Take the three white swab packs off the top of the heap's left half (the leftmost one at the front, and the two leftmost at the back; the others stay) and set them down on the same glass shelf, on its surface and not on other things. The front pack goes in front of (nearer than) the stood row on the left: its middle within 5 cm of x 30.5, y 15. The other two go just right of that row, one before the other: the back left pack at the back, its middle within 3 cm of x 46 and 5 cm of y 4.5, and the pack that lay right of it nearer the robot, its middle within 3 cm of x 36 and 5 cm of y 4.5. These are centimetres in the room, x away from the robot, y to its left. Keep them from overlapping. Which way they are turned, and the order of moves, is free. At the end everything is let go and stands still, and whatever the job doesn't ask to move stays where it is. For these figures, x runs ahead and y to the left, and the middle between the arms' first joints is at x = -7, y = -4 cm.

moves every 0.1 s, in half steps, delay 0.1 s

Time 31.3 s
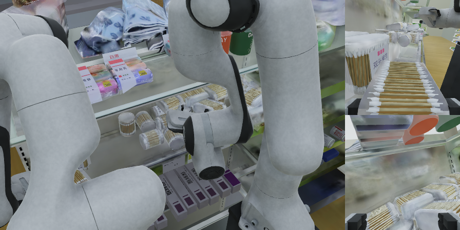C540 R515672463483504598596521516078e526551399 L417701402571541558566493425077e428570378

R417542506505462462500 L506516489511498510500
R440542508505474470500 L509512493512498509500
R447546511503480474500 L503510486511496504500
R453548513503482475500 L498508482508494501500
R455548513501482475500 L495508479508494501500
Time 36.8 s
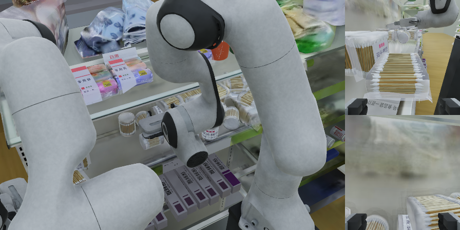C540 R489681474461509591591493540078e515559401 L412702395568541561566500425077e424571376

R473522503502496494500
R472522501
R473522499e469524491
R477522498e471524492
R481522500
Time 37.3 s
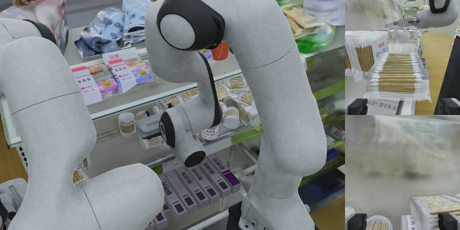C540 R487681474460510591591493541078e514559401 L412702395568541561567499425077e424571376

R486520503
R490520505
R489520507
R489520507
R492520505
R494516504
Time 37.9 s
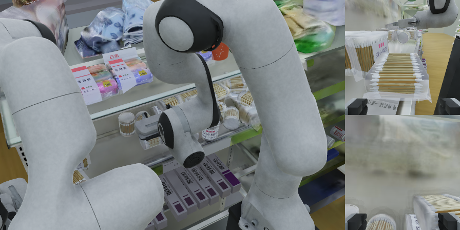C540 R485683474459510591590492542078e513561400 L412702395568541561567500425077e424571376

R499510504
hold
R499496504
R501494503
R501494503
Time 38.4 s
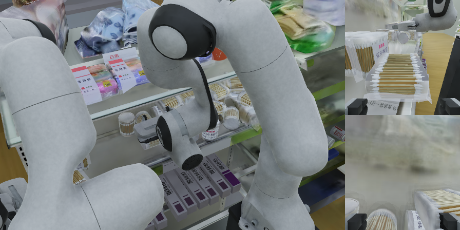C540 R485685474459510591590490542078e510563399 L412702395568541561567500425077e424571376

R501494503
R501494503
R501494503
R501494503
R506492489
R512488479
R532476477508500495500
R549464475516500486500
R558460481520498480500
R559462485520498475500
R550468486519498477500
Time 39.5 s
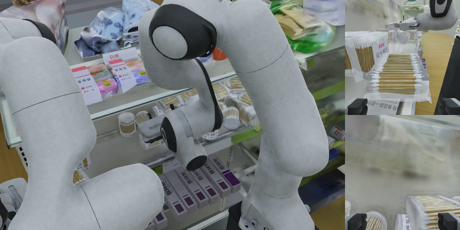C540 R490682474461505592590483540078e511563399 L412702395568541561567500425077e424571376

R539472486516496480500
R529478485512496483500
R524484485510494484500
R522486487510494484500
R522488487510494484500
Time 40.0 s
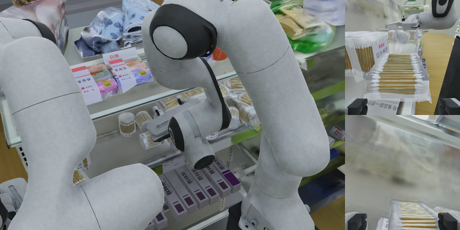C540 R497678476462500593588470536078e511562399 L412702395568541561567500425077e424571376

R522492487510494484500
R518494485507492486500
R512498483504492489500
R507502481502492490500
R503502480501492492500
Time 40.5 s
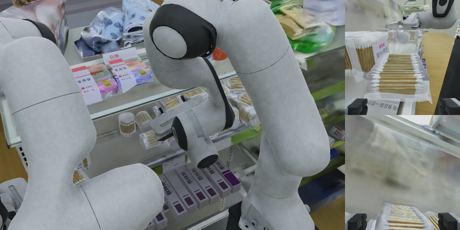C540 R499677477463498593587465534078e511562399 L412702395568541561567500426077e424571376

R503502480501492492500
R503502480500492494500
R504502482500492494500
R502502488499494496500
R502500494
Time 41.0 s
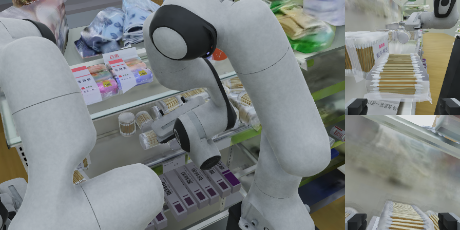C540 R499677475460498592585463536078e511562398 L412702395568541561567500426077e424571376

hold
R497496501
R497496501
R497496501
hold
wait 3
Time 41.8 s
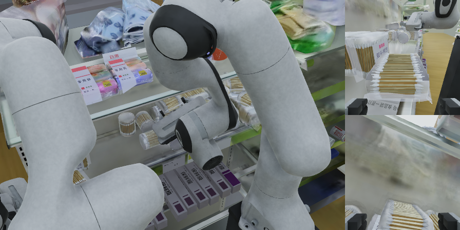C540 R500677475459499591584462537078e511562398 L412702395568541561567500426077e424571376

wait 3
R502504501
R502504501
R502504501
R502504501
R502504501
R502504501
R495508526496500499500 L489486490
R488512551494500498500 L477472481
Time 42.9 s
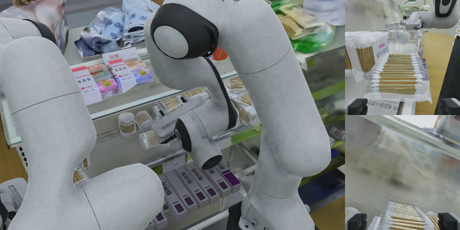C540 R499677475459499591584462538078e512561398 L412702395568541561567500426077e424571375

R481512563494500498500 L464452464
R477512568 L456436452
R481512553 L467438456
R490512535 L470440455
R496514522e475522493 L475446457
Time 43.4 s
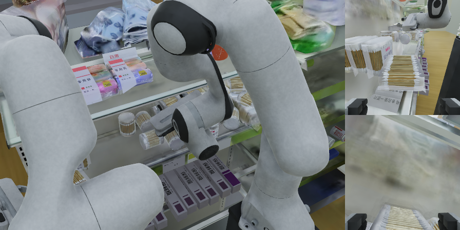C540 R497677483459501591584463538078e513561401 L405695390566542562568501427077e424567372

R501516515e472524488 L478452456499504496500
R500516513 L484462462499504496500
R497516509 L485466465499504496500
R495516509 L490470469500506494500
R497516509 L490474469500506494500
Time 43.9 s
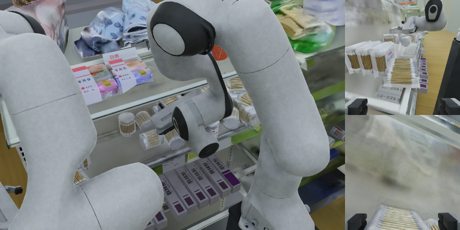C540 R498677484460502592584461538078e512561400 L401690385565543562569501427077e424564368

R497514509e466528481 L490474469500506494500
R498514510e465530479 L489476471500506494500
R497514508 L491478478499506496500
R497516508501496504500 L493482483499506496500
R499518508497496509500 L497484486499506496500
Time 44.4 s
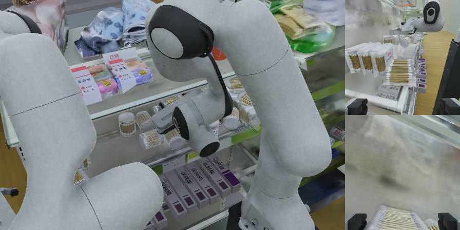C540 R499676485460502591584461538078e511562399 L400689383565542563569501427077e424564367

R499518508495496513500 L497484486499506496500
R499518508492496516500e468530488 L497486486499506496500
R501518509492496516500e469530487 L496486488499506496500
R501520509489496519500 L494490494
R499520508488496521500 L494494498
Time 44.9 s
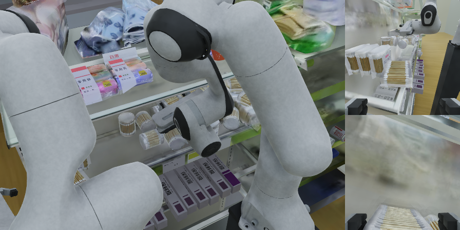C540 R499677485459503591586470540078e510563399 L400687381568541561567500426077e424563366

R497520508490498516500
R497518508494498511500e474526490
R497516508496498505500e474524490 L502504501
R495514509 L502504501
R493514508 L502504501
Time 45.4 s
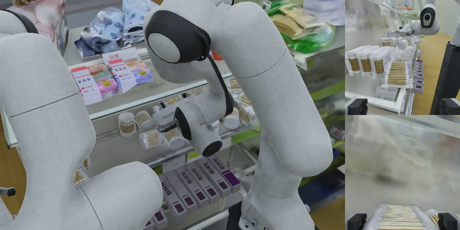C540 R500678485459505591588476541078e510563398 L399686381568541561567500426077e423563365

R493514508 L502504501
R494514506 L502504501
R496512505 L502504501
R497508503 L502504501
R497504503 L502504501
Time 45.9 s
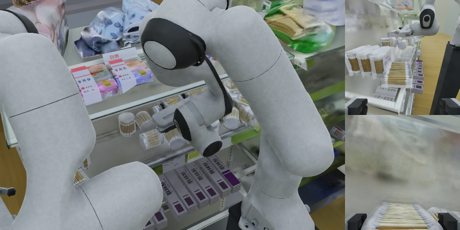C540 R500679486458505590588477542078e508565397 L399686381568541561567500426077e423563365

L502504501
R497498501 L502504501
R497498501 L502504501
R497498501 L502504501
R497498501 L500504500
R497498501 L500504500
R497498501 L500504500
R497498501
R497498501
R497498501
R497498501
R497498501
R497498501
R497498501
R497498501
R497498501
R497498501501500503495
R497498501501500503495
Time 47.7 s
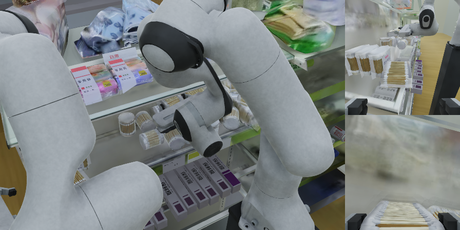C540 R500680486457505590587477543078e507566397 L400687381568541560566499425077e423563365

R497498501501500503493
R497498501502500501493
R497498501502500501493
R497498501500500500493
R497500501500500500495
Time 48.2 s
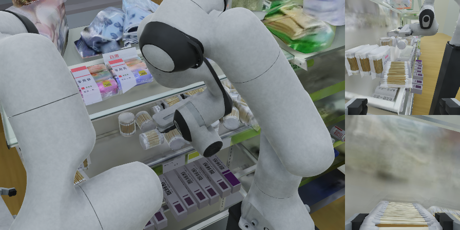C540 R499680486457504590588477543071e507566397 L400687381568541560566499425077e423563365

R497500501500500500495
R497500501500502500506
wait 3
R500488494508500503500
R504476489512500507500
R500462470519500513500
R501448456523502519500
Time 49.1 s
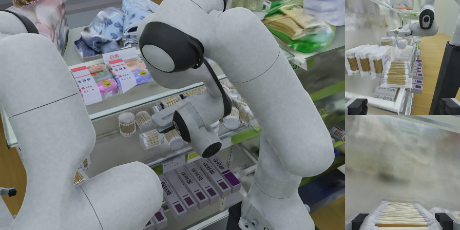C540 R498679485457502590588478542071e506566396 L400687381568541560566499425077e423563365

R488446440519498518500
R476448425514496514500e517472447
R472452418509494510500e525464443
R467452414505494508500
R466452413502494507500
